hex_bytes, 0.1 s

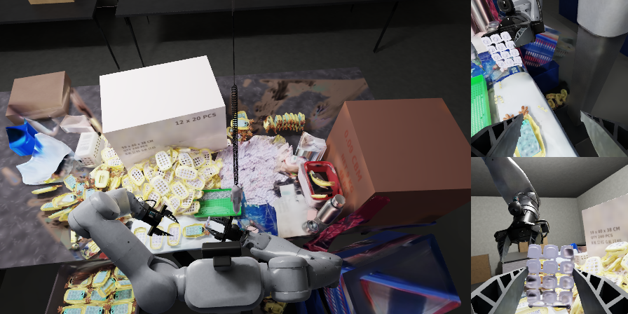R -118 1208 405, -92 -24 32, 29 15 94, 41. L -273 1206 379, 74 63 -24, -35 5 -94, 56. Camera 1407, 0 85 53, 100 0 0

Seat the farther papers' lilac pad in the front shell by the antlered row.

8157B287C8818A67F695186A7D880789F89478E53B
